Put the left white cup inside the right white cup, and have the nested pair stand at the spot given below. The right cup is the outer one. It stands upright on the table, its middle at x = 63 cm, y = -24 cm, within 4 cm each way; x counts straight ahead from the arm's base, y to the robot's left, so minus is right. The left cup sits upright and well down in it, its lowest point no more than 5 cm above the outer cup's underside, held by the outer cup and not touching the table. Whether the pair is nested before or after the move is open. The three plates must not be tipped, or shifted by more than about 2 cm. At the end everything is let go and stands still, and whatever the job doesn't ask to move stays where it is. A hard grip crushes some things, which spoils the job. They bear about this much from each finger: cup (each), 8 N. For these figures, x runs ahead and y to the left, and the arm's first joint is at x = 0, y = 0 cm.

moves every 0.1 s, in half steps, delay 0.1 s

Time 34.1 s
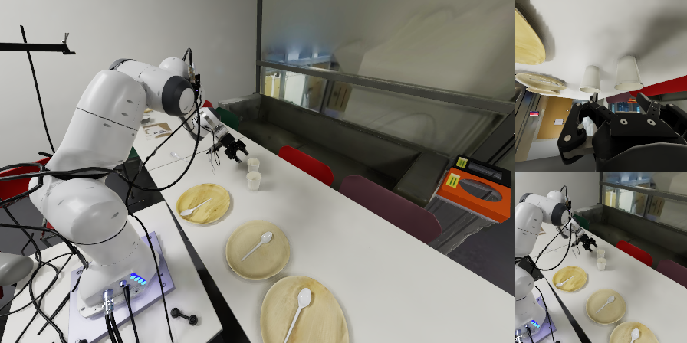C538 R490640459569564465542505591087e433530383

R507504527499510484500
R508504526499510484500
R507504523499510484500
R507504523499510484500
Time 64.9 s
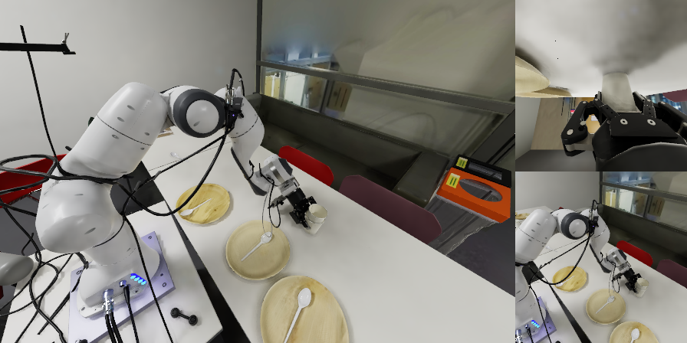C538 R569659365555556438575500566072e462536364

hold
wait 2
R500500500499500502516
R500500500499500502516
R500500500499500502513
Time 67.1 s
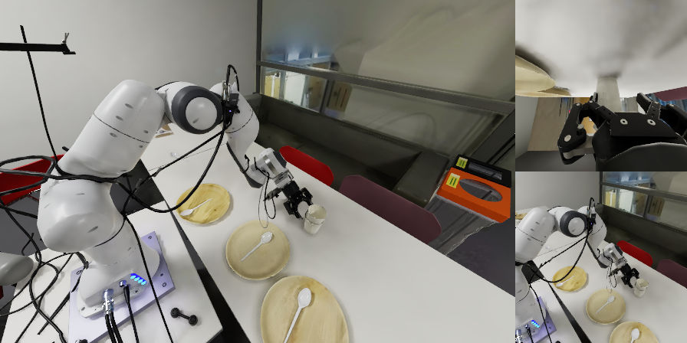C538 R564656377556557440573500568088e459534367

R427376535
R440404517
R450438499
R461470484
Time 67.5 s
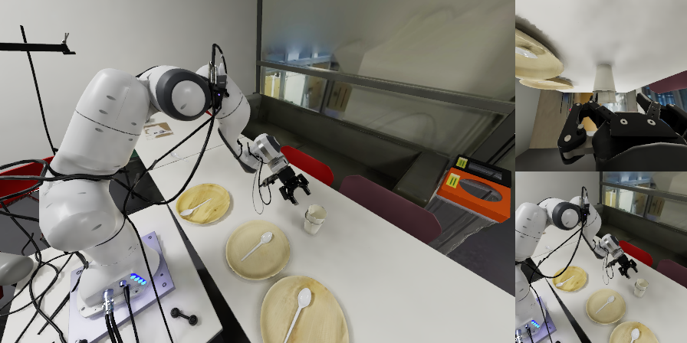C538 R558641384557556440573499568088e453526366

R468488479497506501500
R472492480497506501500
R475490482
R481488489
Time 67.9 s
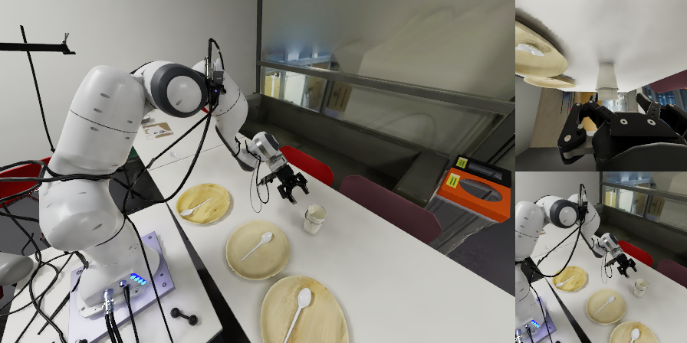C538 R556640383556556439574500568088e452524365

R485488495
R492490499
R496494500
hold
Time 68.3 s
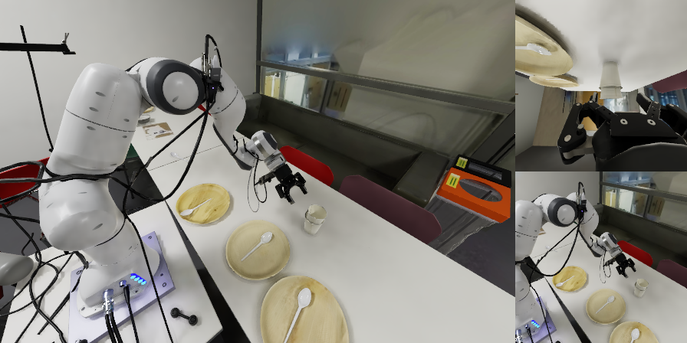C538 R554639382555556438575501566088e450522365

R503502499
R504504500
R504504500
R504504502
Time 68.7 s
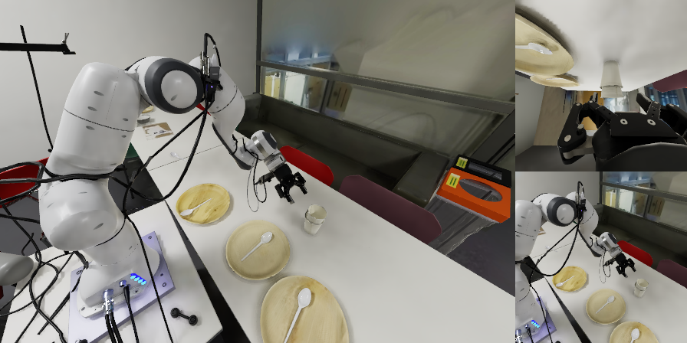C538 R554638382555556438575501566088e450522365

R503504503
R503504503
R503504503
R504504502
R504504502
R504504502
R504504502
R504504502
R505502502
R505502502
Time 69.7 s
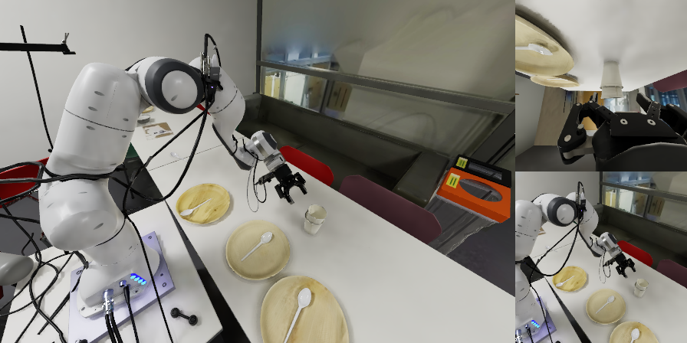C538 R553639382555556438575500566088e450522365

R505500502
R505500504
R503500503
hold
hold
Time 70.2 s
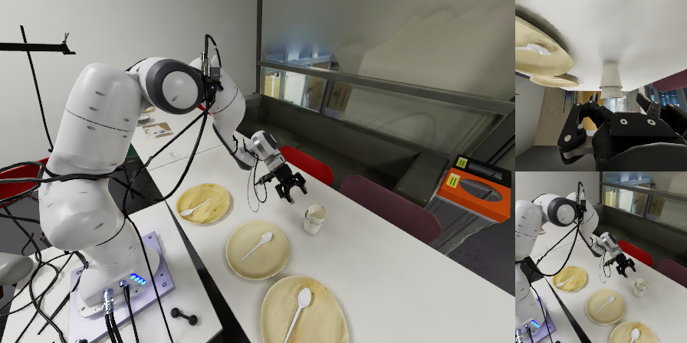C538 R554639382555556438575500566088e450522365

done
